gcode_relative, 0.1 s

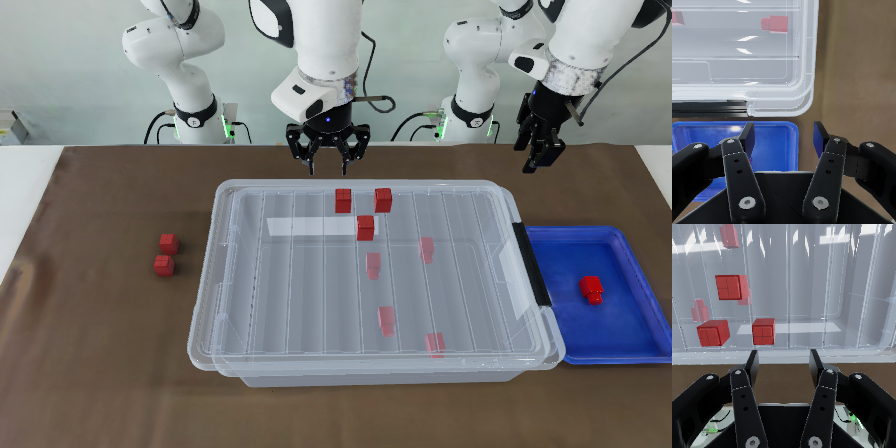R 500 -30 293, 1 1 -100, -2 -100 -1, 56. L 482 335 304, 0 0 -100, -100 0 0, 56. Camera 1062 -44 886, -59 4 -80, 2 100 3

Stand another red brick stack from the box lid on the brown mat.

T1 G91 G1 X-0.1 Y4.5 Z-13.5 A-0.1 B0.0 C-0.2 S55.9
T2 G91 G1 X0.0 Y0.0 Z0.0 A0.0 B0.0 C0.0 S56.3
